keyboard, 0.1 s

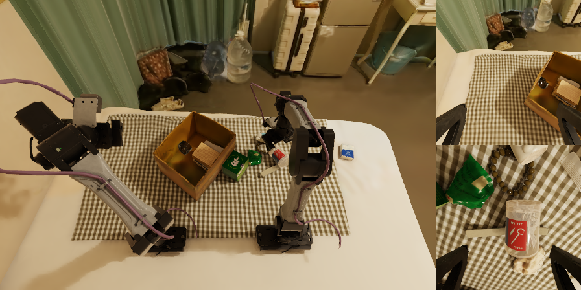R 231 807 539, -1 100 -1, 89 1 46, 83. L -328 494 399, -4 59 81, 100 6 1, 90. Camera 935, -2 83 56, 100 2 0

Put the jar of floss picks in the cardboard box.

R> d2 f3 x1
